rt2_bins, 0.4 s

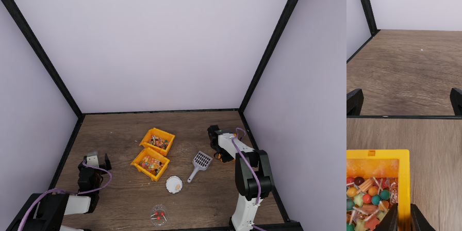R 350 -385 68, 3 -64 -77, -100 -3 -2, 10. L 361 331 97, 95 21 -23, 20 -98 -5, 87. Camera -55 -30 873, 66 -5 -75, -5 -100 1

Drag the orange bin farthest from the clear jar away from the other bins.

0 117 125 125 128 128 113 254 128 128 128 128 128 128 0
